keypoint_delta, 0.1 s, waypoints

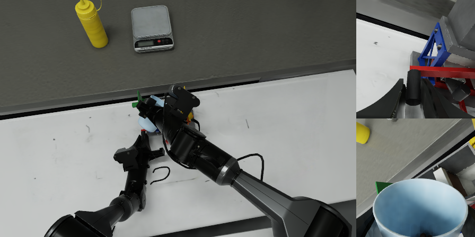R -58 590 271, -36 67 65, 76 62 -22, 72. L -118 750 237, 3 35 94, 94 -33 9, 13. Camera 794, 0 92 38, 100 0 0

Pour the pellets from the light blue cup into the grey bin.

R510499510494506488474506480 L501500501487504498512496500
